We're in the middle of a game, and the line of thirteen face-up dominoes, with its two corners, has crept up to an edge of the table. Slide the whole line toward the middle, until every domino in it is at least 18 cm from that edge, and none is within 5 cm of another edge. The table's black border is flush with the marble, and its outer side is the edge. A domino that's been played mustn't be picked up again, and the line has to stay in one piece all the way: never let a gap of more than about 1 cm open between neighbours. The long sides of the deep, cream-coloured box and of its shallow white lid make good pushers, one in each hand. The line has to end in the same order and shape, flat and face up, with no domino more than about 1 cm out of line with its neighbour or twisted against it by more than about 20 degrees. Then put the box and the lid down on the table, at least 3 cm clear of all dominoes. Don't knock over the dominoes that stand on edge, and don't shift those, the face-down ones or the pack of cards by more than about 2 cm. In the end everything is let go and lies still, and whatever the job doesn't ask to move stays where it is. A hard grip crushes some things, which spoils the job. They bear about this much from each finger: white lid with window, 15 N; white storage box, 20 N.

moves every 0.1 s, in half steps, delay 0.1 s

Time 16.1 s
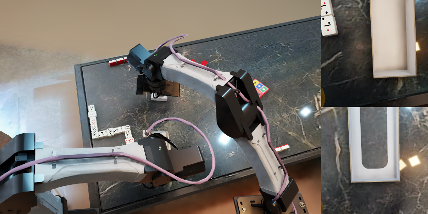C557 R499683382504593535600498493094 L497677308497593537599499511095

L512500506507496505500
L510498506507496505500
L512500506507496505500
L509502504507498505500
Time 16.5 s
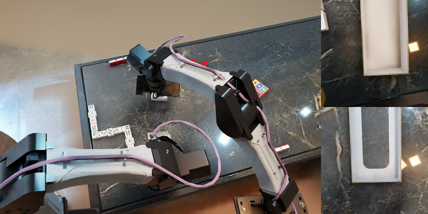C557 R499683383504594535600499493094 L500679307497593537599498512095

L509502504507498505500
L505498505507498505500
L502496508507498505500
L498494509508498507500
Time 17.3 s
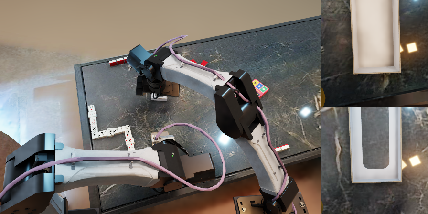C557 R499684383504594535600499493094 L502680307498592538599497512095

L491496504504498507500
L490498502
L494500499
L496500499
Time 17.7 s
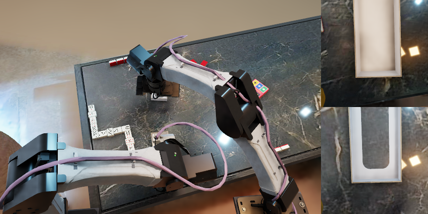C557 R499684383504594535600499493094 L502679308495591540599500513095

hold
hold
hold
hold
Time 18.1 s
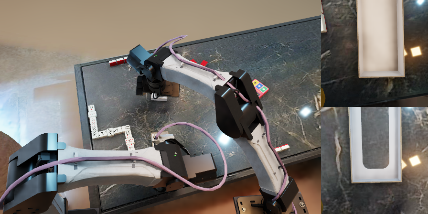C557 R499684383504594535600499493094 L501679308494591540599501513095

R501506506 L500510510
R501514512 L500518520
R500530520 L500532539
R502546526 L499544551
R503548522 L497540544
R502554518 L497544533
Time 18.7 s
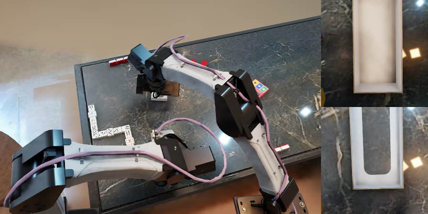C557 R499685385503593536600500492094 L501682313494591541599500515095

R501552512 L501542524500506498500
R496546511 L497544525
R498542511 L497538521
R500538508 L498534519
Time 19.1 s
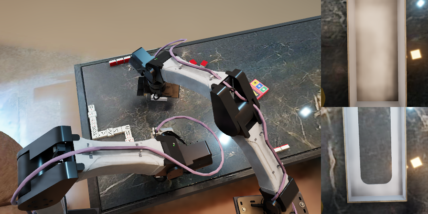C557 R499690386504593536600499492094 L501686317494591541599500514095

R502536508 L499530513
R501536506 L496530511
R501536506 L494532510
R501534506 L493528508
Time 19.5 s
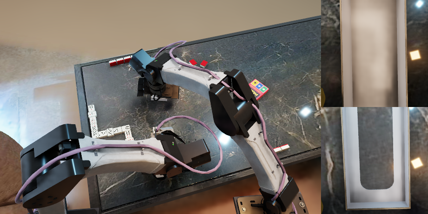C557 R499692387503593537600500492094 L502690319495591541599499514095

R501534506 L493528508
R501534506 L493526508
R501532504 L493524506
R501528504 L493520504
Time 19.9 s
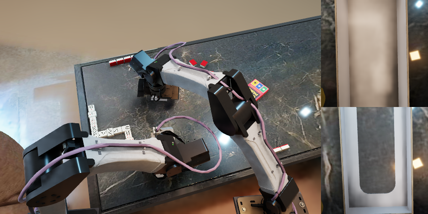C557 R499694387503593537600500492094 L502692320495591542599499514095

R502526502 L492516502
R502524502 L492516500
R502524502 L492516500
R502524502 L490516500
